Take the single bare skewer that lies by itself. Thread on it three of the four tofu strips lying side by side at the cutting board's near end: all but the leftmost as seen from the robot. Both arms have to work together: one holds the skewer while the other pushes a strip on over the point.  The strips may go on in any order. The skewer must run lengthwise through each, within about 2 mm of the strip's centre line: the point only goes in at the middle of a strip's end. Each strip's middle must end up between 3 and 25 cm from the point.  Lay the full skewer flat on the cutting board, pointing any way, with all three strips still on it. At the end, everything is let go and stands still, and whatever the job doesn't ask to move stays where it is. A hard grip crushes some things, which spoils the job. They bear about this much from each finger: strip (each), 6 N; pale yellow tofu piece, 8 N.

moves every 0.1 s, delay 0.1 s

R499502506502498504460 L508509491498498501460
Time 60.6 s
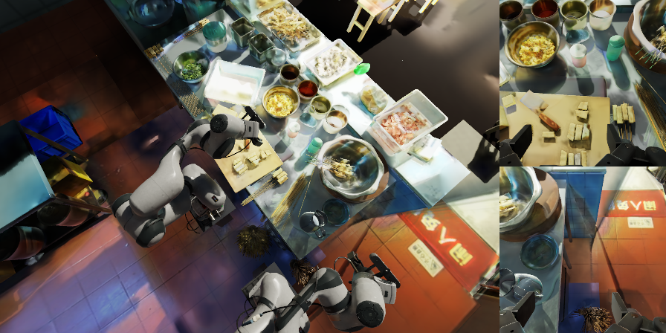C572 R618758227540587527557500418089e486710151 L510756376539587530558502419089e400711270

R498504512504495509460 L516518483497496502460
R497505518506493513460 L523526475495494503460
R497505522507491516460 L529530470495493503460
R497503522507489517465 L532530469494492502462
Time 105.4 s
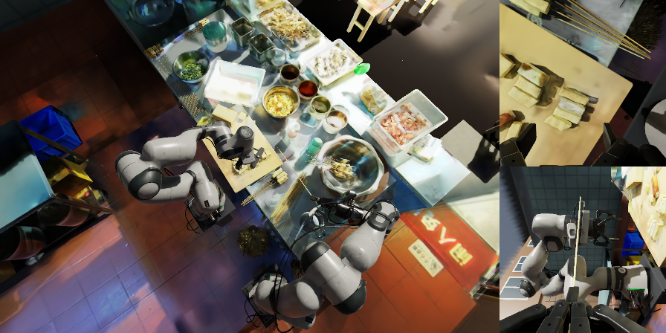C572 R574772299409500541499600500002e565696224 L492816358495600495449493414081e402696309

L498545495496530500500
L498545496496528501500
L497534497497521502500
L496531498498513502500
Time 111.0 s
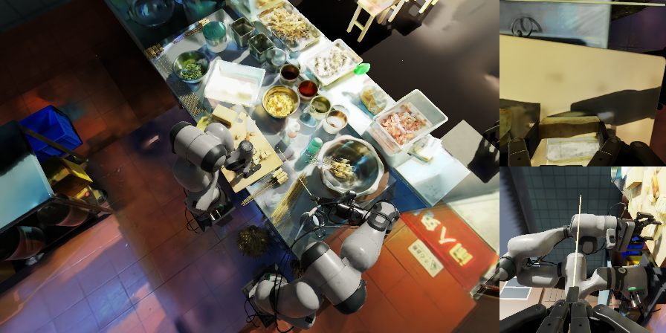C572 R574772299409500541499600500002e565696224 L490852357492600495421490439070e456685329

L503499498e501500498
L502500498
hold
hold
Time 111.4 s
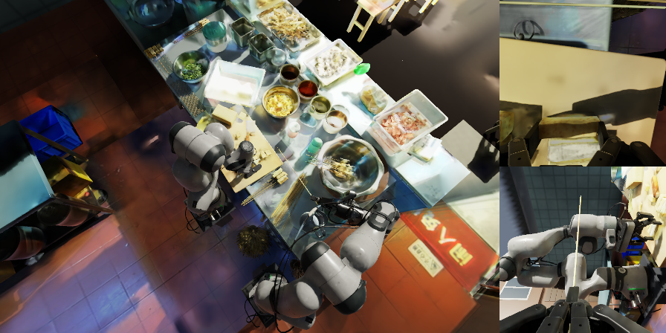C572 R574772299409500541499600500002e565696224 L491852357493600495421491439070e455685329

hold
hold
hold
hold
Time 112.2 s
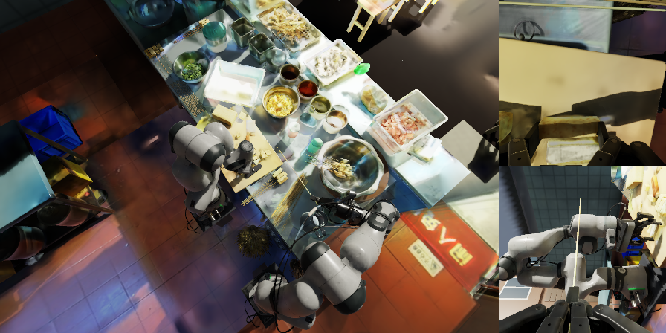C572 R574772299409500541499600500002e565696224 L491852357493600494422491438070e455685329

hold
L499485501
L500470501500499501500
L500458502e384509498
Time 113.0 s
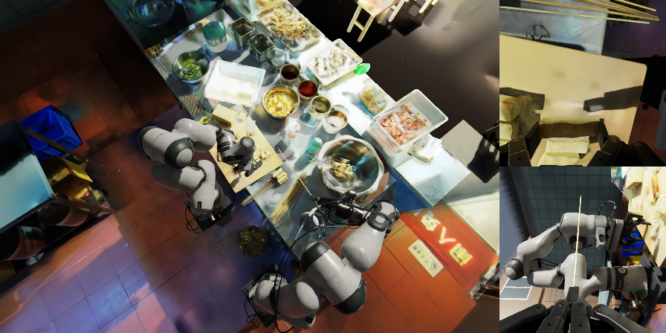C572 R574772299409500541499600500002e565696224 L490840357491599493428489432070e424687329

L507453506501480499500
L505462505500484501500
L508460508500482501500
L510458511499480501500
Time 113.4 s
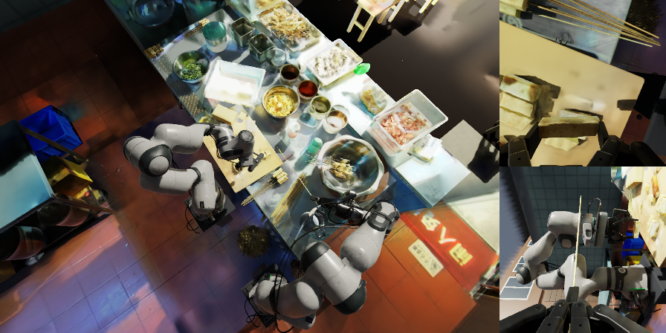C572 R574772299409500541499600500002e565696224 L493828359495600493441491420070e407693324

L508466509499483501500
L511464513499482501500
L513463515499480502500
L510469513499483502500
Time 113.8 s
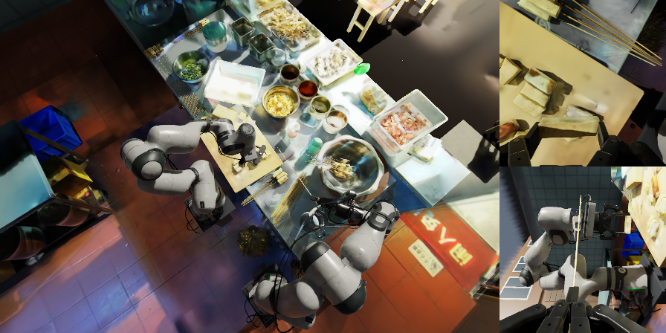C572 R574772299409500541499600500002e565696224 L497819362498600492456492410070e403696322

L513467516499482502500e507495500
L516466517499480502500e512493502
L514472513499484502500
L518469514499483502500
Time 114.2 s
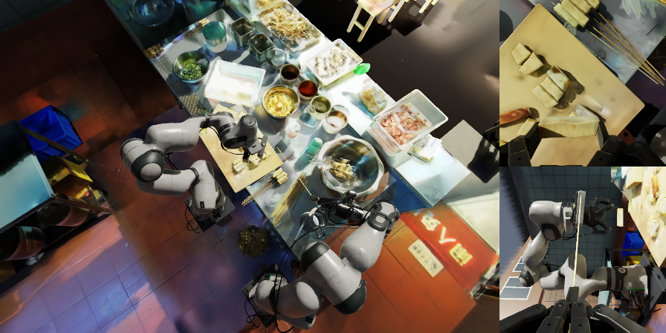C572 R574772299409500541499600500002e565696224 L500810368500600492474492404070e403695322

L520467516498481503500
L517472513498484503500
L519470516498483504500
L521469517498481504500
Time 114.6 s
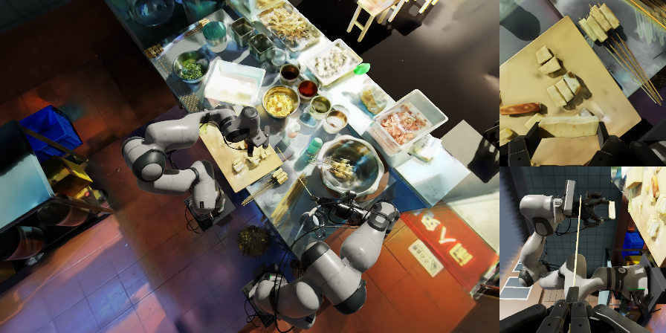C572 R574772299409500541499600500002e565696224 L505802373503600492492492401070e404694322

L519474513499484504500
L521471515499483504500
L523469516498481504500
L520474513498485503500
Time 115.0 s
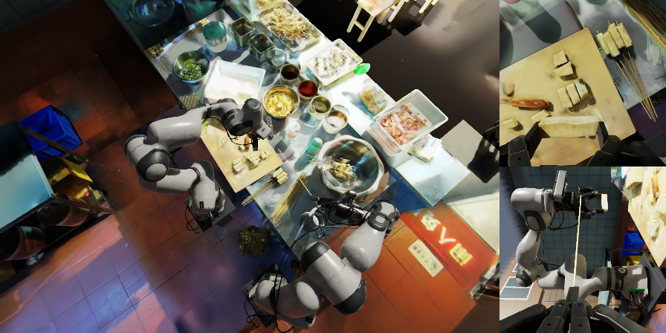C572 R574772299409500541499600500002e565696224 L509794379504600492511492401070e409692323

L524471513498483503500
L527469513498481503500
L524474508498484503500
L528472503499484503500
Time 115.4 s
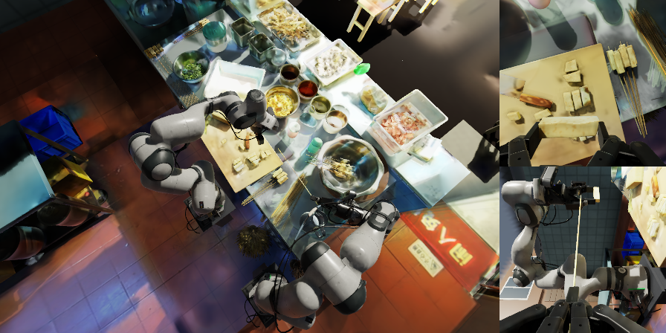C572 R574772299409500541499600500002e565696224 L514786384506600492529491405070e413690323

L531473497498483503500
L530475494498485503500
L528480488498490503500
L525486485498494503500
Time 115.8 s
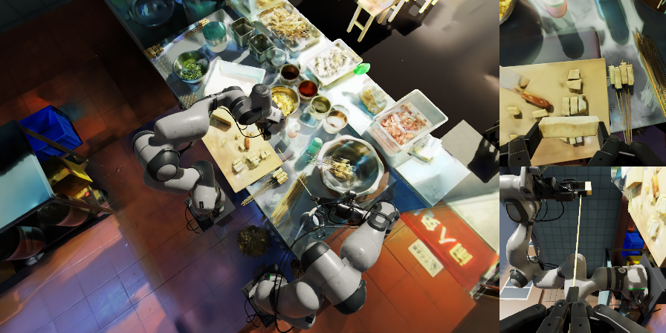C572 R574772299409500541499600500002e565696224 L520778385507600493545491411070e418688323

L522490482498497502500
L520492482498498502500
L518493483498499502500
L516493484498499502500
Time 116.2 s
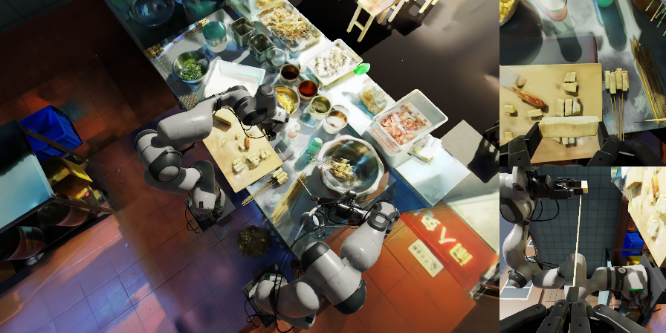C572 R574772299409500541499600500002e565696224 L524776382506600494549492413070e420687322

L515494485
L515494485
L515495485
L514495486
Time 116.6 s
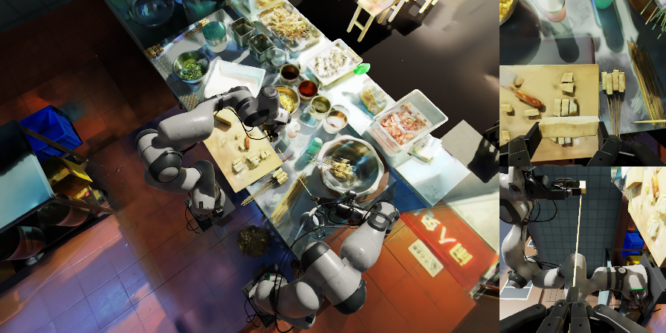C572 R574772299409500541499600500002e565696224 L526774380506600494551492414070e421687322

L512497488497500502500
L511498489497500502500
L510498491
L510498491
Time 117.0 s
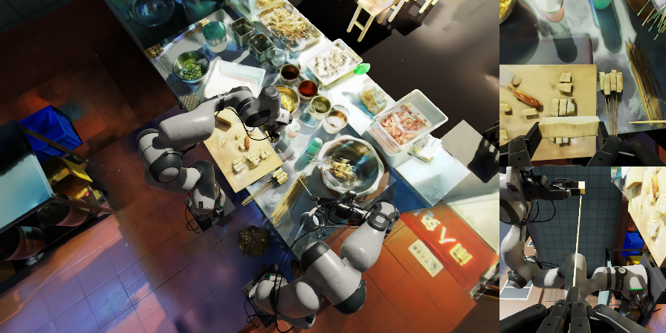C572 R574772299409500541499600500002e565696224 L527774379506600494551492415070e421687322

L509498491
L509498491
L508499493
L506500496
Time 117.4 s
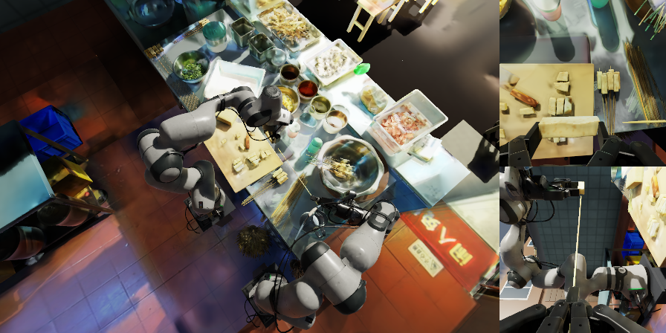C572 R574772299409500541499600500002e565696224 L528773378505600492552491415070e422686322

L503501499
hold
hold
L498499501
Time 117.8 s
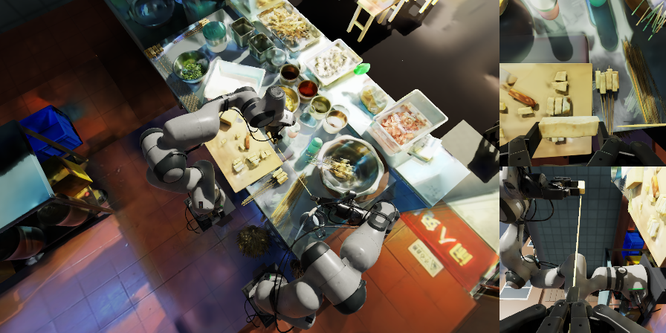C572 R574772299409500541499600500002e565696224 L530773377504600492552491415070e425686322

L498499500
L498499500
L498500500
L498500500
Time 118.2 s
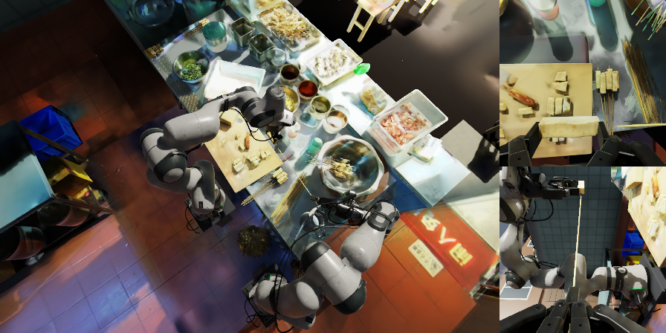C572 R574772299409500541499600500002e565696224 L530773377504600492551491414070e425686322

L498500500
hold
hold
hold
hold
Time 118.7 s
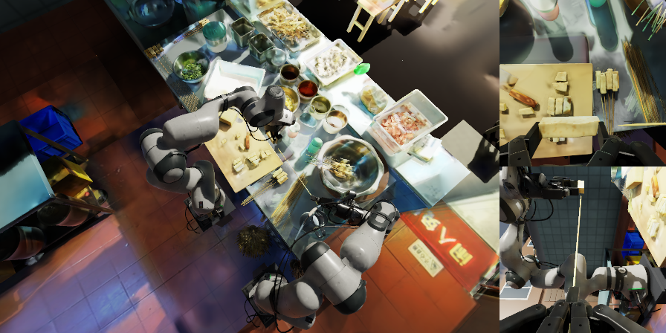C572 R574772299409500541499600500002e565696224 L530773377504600492551491414070e425686322

L499501499
L499502499
L499502499
hold
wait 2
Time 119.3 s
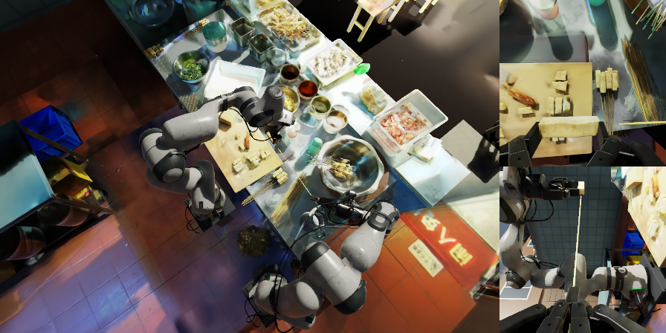C572 R574772299409500541499600500002e565696224 L529773377504600491551491414070e424686322

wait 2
L502500497
L503501493500499498500
L505501491
L507500490
L509500490
L510500490
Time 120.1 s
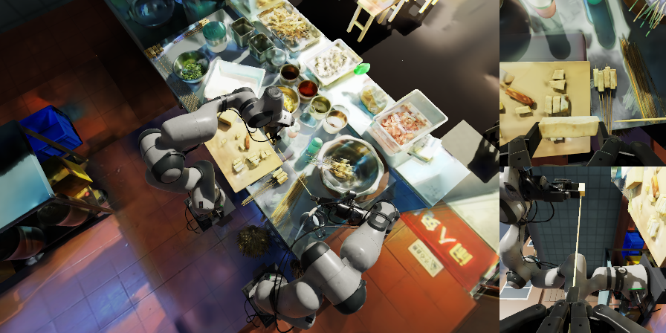C572 R574772299409500541499600500002e565696224 L529774375505599490550489414070e423686322

L510500490
L510500491
L510499491
L510499491
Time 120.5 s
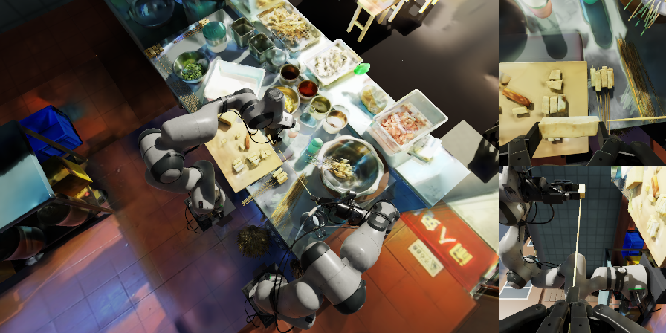C572 R574772299409500541499600500002e565696224 L530774373505599490550489414070e423686322

L511499490
L511499490
L512500488
L513500486
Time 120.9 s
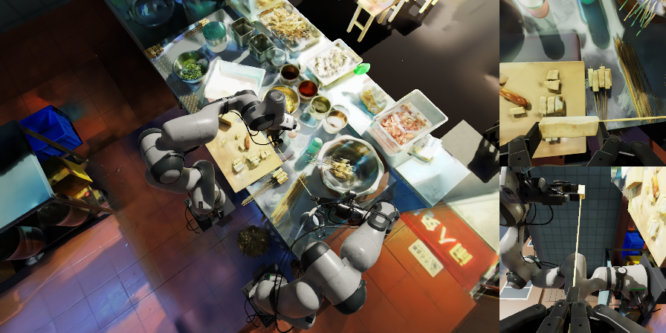C572 R574772299409500541499600500002e565696224 L531774371505599490550489414070e423686322

L515500483
L516500481
L514500485
L512500487
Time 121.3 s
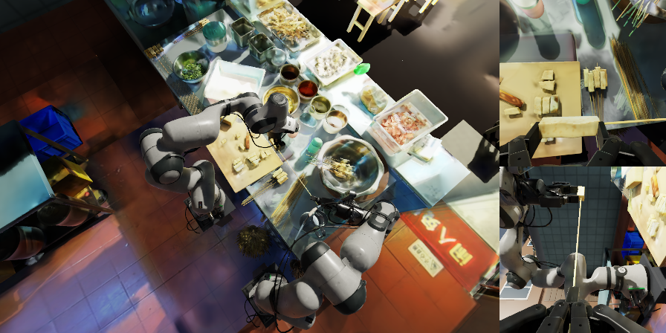C572 R574772299409500540500600500002e565696224 L534774367505599490550489414070e424686322

L511500489
L511500489
L512500488
L512500488
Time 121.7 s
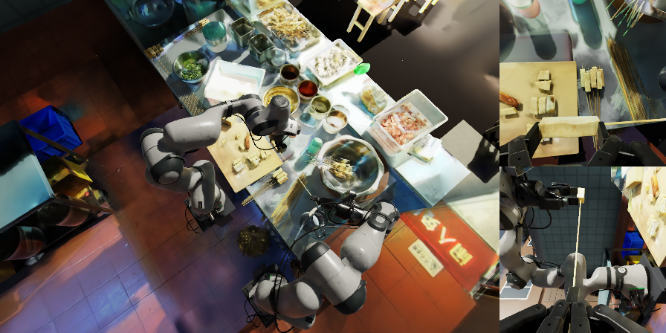C572 R574772299409500540500600500002e565696223 L535773365505599490550489414070e424686322

L512500488
L511500491
L509501493
L508501496
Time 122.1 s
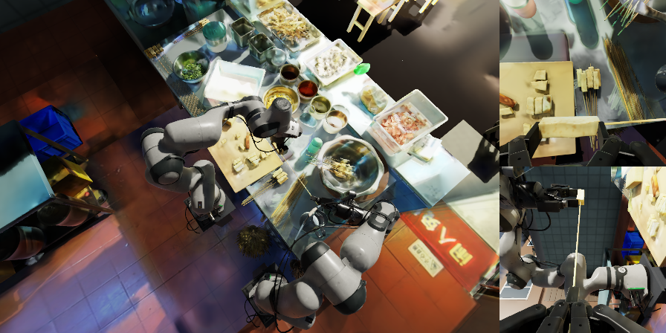C572 R574772299409500540500600500002e565696223 L537773362505599490550489414070e424686322

L508501496
L507501496
L507501497
L506501497
L505501499
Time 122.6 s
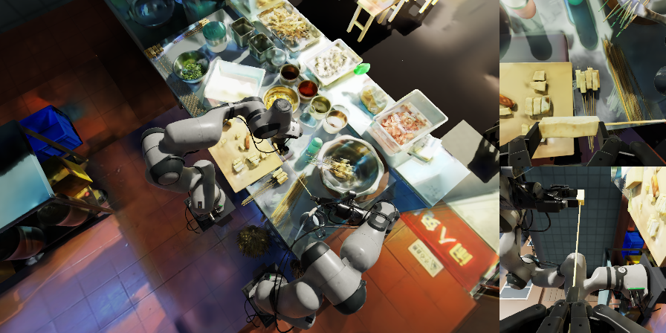C572 R574772299409500540500600500002e565696223 L538773361506599491551489415070e424686321

L503501500
L501501501
hold
hold
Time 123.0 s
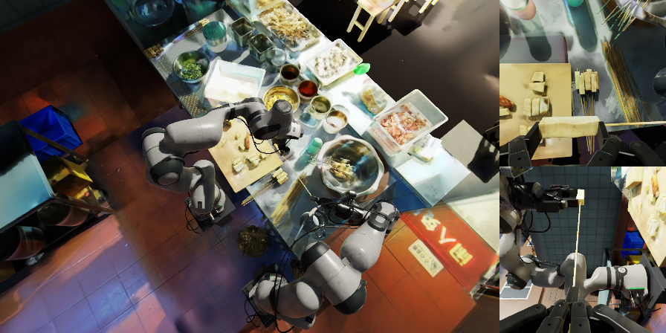C572 R574772299409500540500600500002e565696223 L538774361506599491552489415070e424686321

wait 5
L500499501500500501508
L500499501500500501508
L500499501500500501506
hold
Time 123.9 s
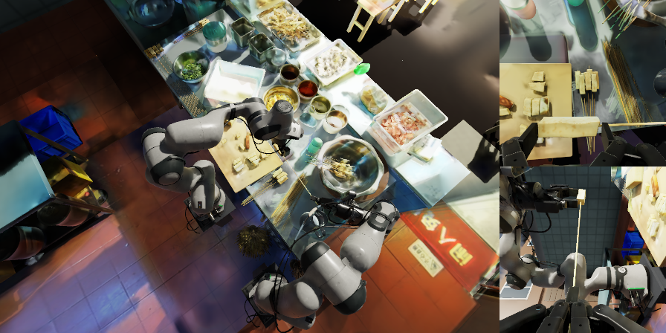C572 R574772299409500540500600500002e565696223 L538774361506599491552490415078e425686321

L500498501
hold
hold
hold
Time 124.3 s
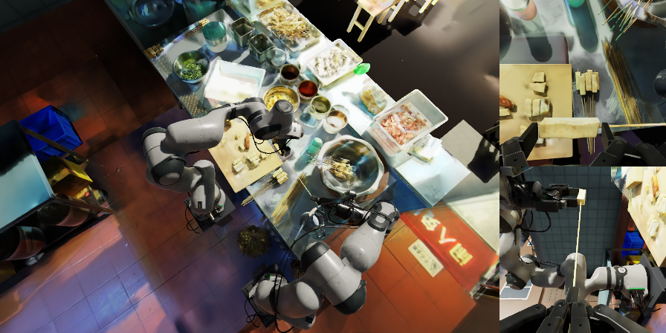C572 R574772299409500540500600500002e565696223 L539774361506599492552490415078e425685321

L498500499
L498500499
L498498500497501498500
L498497501494501496500
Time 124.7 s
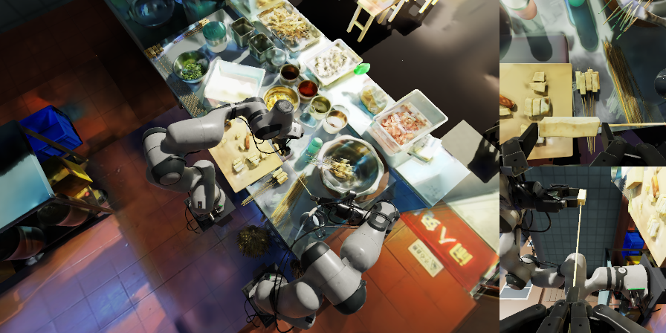C572 R574772299409500541499600500002e565696223 L539774361506599491552490415078e425685321

L498497502494501496500
L497498503496501497500
L501499495498501498500
L506499487
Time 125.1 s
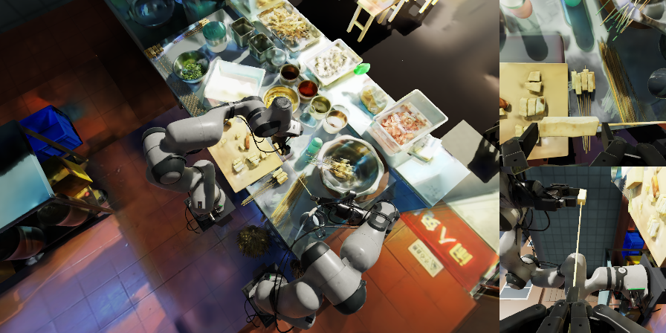C572 R574772299409500541499600500002e565696223 L539773361508599487552485416078e425686322

L510500480
L514500475
L519503466
L523506461
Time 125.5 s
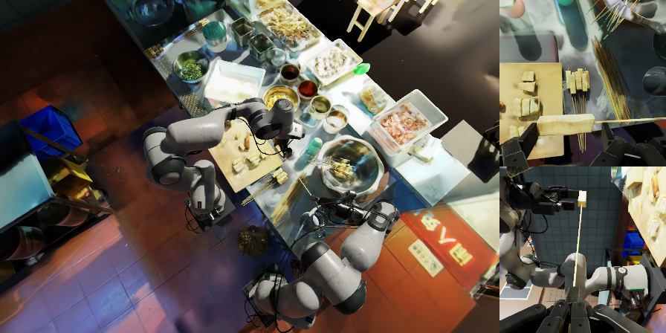C572 R574772299409500541499600500002e565696223 L542772356508599486551484416078e426685322

L521507468
L523507467
L525506466
L522504472
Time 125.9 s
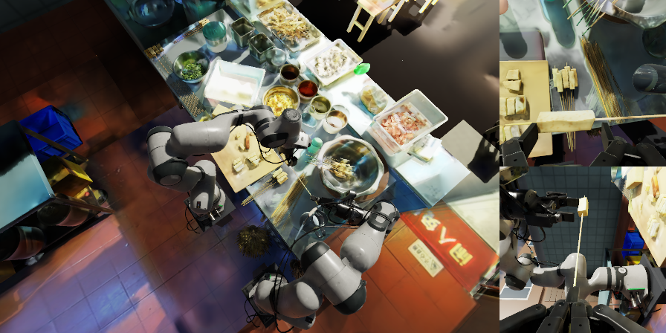C572 R574772299409500541499600500002e565696223 L547773346507599486551484415078e429685321

L524503469
L526501467
L523501473
L525500471
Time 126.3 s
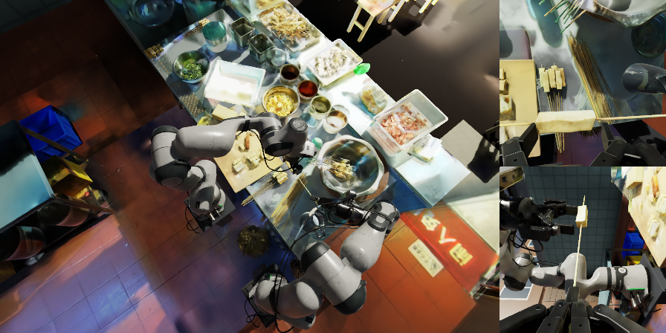C572 R574772299409500541499600500002e565696223 L552774335507599486551484415078e432684321

L525501473
L525501473
L520501481
L518501484
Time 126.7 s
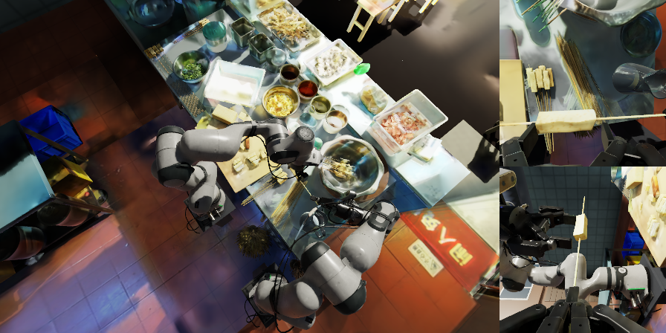C572 R574772299409500541499600500002e565696223 L557773327507599486550484415078e436683320

L516501487
L515500488
L514500489
L513500490
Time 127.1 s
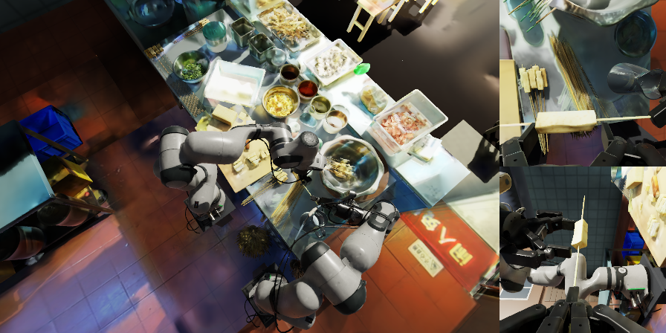C572 R574772299409500541499600500002e565696223 L560773322507599486551485415078e438683319

L513501491
L512501491
L512501491
L512501492
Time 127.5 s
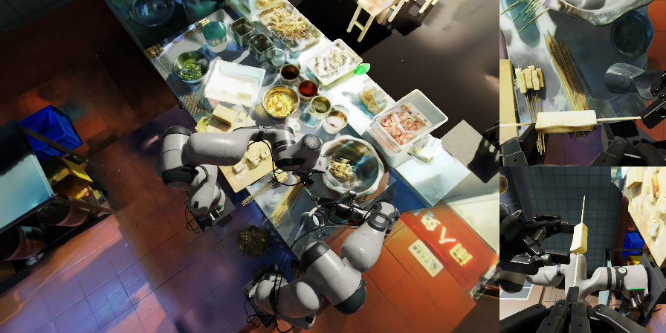C572 R574772299409500541499600500002e565696224 L562773320506599486551485415078e440683319

L510501495
L509501497
L507501499
L507501500500499497500
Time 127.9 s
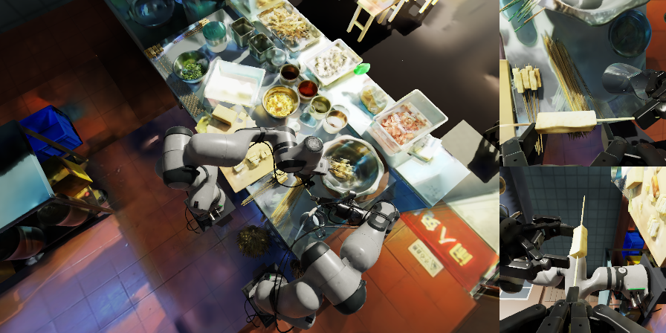C572 R574772299409500541499600500002e565696224 L563773318506599486551485415078e441683319

L506501500500499497500
L506501500
L504501500
L502502499
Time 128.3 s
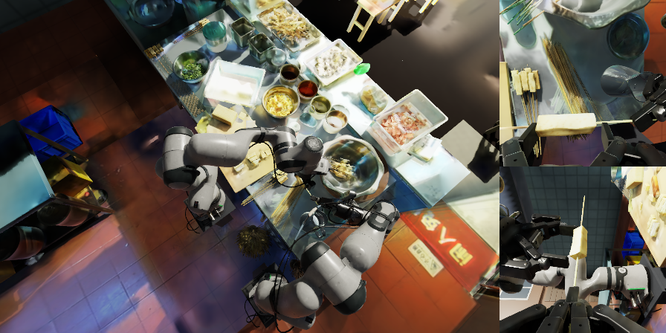C572 R574772299409500541499600500002e565696224 L565773318508599486551484415078e441683319

hold
L499502500
L498501500
L498501501
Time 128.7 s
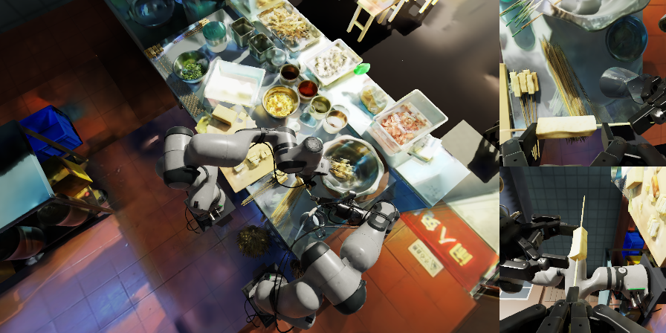C572 R574772299409500541499600500002e565696224 L565773318509599486551484415078e441683319

L498500501
L498500501
L498500501
hold
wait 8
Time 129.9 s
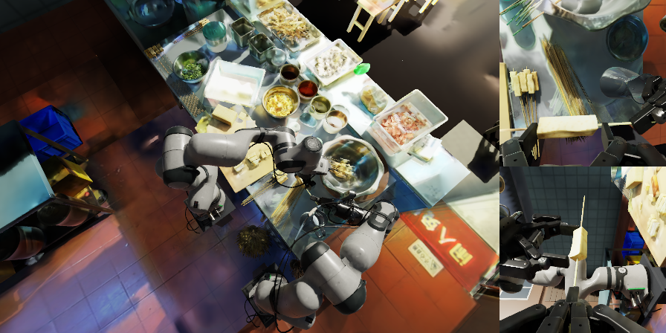C572 R574772299409500541499600500002e565696224 L565774318509599486551483416078e441683319

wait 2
L492482505
L483464509500502500500
L469463516501507500500
L460468523501512500500
L455478528502515501500
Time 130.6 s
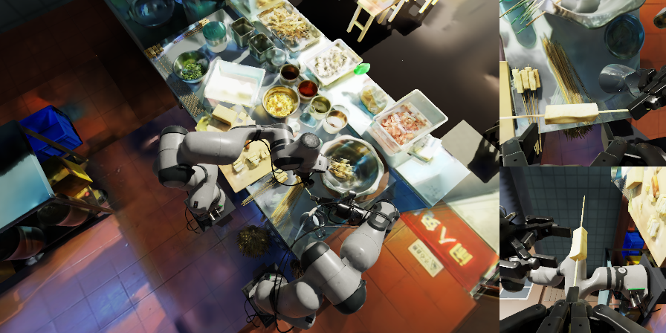C572 R574772300409500540499600500002e565696224 L561767319509598485549482415078e436683320

L452490530503517501500
L451498529503518501500
L451501527503519501500
L451504527503519501500
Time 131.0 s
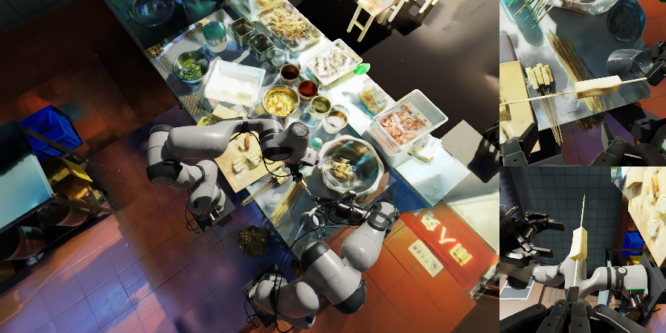C572 R574772300409500540499600500002e565696224 L549764326507598484535482408078e425686323

L450505528503519500500
L451506527503518500500
L452510527503519500500e463515498
L453514526503519500500e465516497
